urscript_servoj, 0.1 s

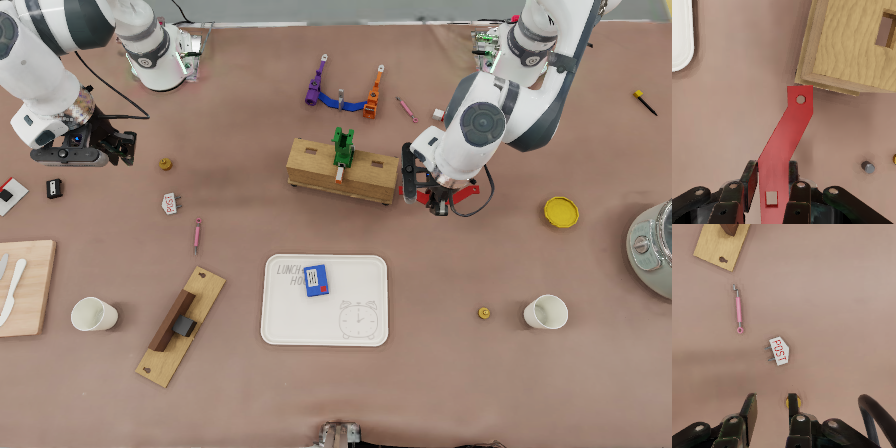R joints 35 -22 -24 -141 -10 122 18, 429 -456 263, 0 0 -100, 1 -100 0, 26. L joints -55 14 23 -122 -12 133 65, 466 222 137, -6 -4 -100, -100 -2 6, 26. Camera 852 20 1050, -33 -2 -94, -1 100 -2
servoj([0.6050, -0.3771, -0.4263, -2.4574, -0.1748, 2.1210, 0.3172]) # right
rq_move(177) # right
servoj([-0.9657, 0.2491, 0.3969, -2.1276, -0.2159, 2.3262, 1.1389]) # left
rq_move(178) # left

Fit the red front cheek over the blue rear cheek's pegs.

rq_move(176) # right
servoj([-1.0670, 0.1105, 0.3706, -2.2107, -0.1188, 2.2823, 0.9742]) # left
rq_move(254) # left
